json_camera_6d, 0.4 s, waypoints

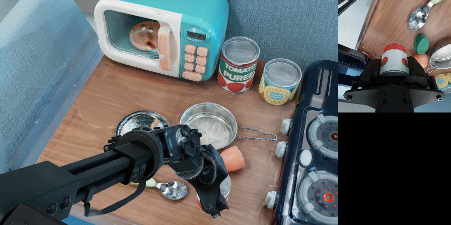R 60 106 587, 40 45 80, -23 -80 56, 43. Camera 627, 0 -57 -82
{"arm": {"position": [0.060, 0.106, 0.587], "rotation": [-0.889, 0.405, 0.215, -0.226, -0.795, 0.563], "gripper": 0.043}}

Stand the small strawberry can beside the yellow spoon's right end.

{"arm": {"position": [0.061, 0.115, 0.599], "rotation": [-0.894, 0.398, 0.205, -0.221, -0.790, 0.572], "gripper": 0.032}}
